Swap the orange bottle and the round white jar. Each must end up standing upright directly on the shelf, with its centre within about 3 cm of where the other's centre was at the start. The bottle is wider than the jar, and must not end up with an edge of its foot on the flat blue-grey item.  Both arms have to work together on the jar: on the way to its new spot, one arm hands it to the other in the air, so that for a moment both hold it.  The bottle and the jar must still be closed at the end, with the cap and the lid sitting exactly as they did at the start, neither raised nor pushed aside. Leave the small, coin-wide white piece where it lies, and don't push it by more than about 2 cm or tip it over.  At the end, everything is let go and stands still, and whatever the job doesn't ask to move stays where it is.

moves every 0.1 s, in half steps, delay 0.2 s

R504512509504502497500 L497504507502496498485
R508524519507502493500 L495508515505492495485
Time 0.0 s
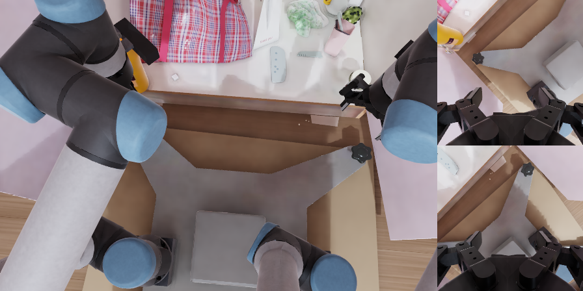C571 R576648318500600502569501428085 L453648329500600498569499427085

R518554541513506485500 L490516533511480492485
R526580560518508478500 L484526546514470487490
R536610583525510471500 L478536565521458484495
R543632597530512466500 L471544581524450479500
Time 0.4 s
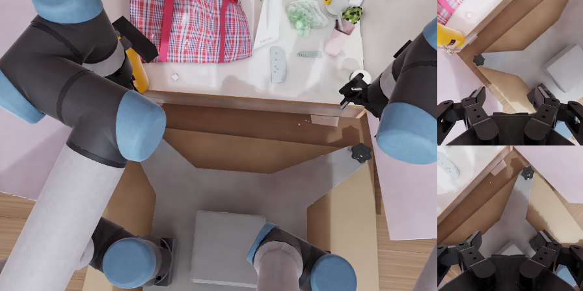C571 R577650321503600505568501427085 L453649330502600501571499429073

R548646609533514461500 L467550592530442478500
R550654612535514459500 L464554599534438477500
R548656613534514457500 L461556603537436481500
R548654611532514457500 L461558605539436482500
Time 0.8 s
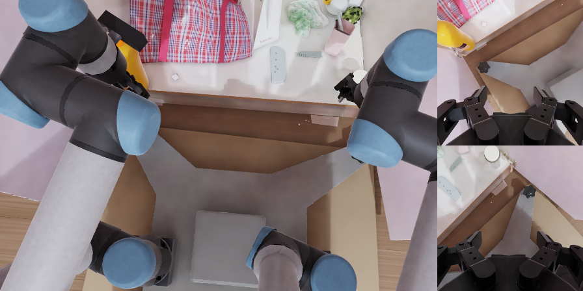C571 R583664332518597516565501424085 L450653340509599512583500444070

R548652609532514457500 L459558606540434486500
R545648607530514457500 L458558606540434488500
R545646603530514457500 L458558606541434490500
R544644601528514458500 L455558605541434492500
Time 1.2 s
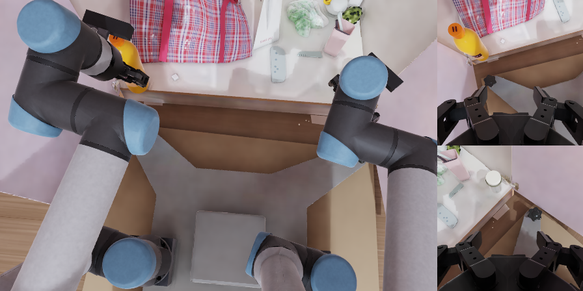C571 R589682346536589528560501420085 L447659353511595531595500467070

R544644599528514458500 L455558605542434496500
R543644597526514458500 L455558605542434498500
R544646599526514456500 L457560604543434502500
R546648601526516454500 L461560603544434506500
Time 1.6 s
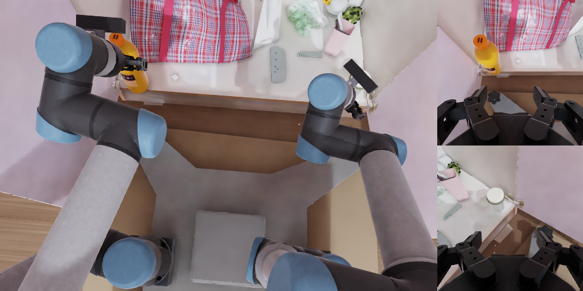C571 R595699360553577536556500417085 L442665366503587549600500494070

R547656607527516452500 L463558603542436508500
R550662612529516450500 L465558601543436510500
R548660609527516450500 L467554592539442513500
R547654603525516452500 L471550583535446514500
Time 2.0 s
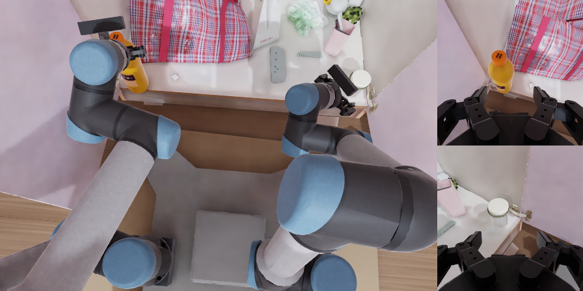C571 R601716373568561540550500414085 L436672379486577563598500522070

R536630583521512461500 L478542565527456513500
R529606566516510468500 L484534552520466510500
R518574541510506480500 L490524534514478508500
R511548524506504487500 L496518519507488505500
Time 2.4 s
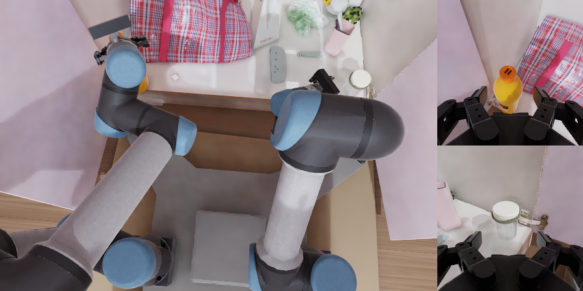C571 R607733386581542541545500411085 L432677389467566568590500544070

R504528511503502493500 L500512510503494504500
R501516504 L503508506
R498508500 L505506503
R498506498 L506504501
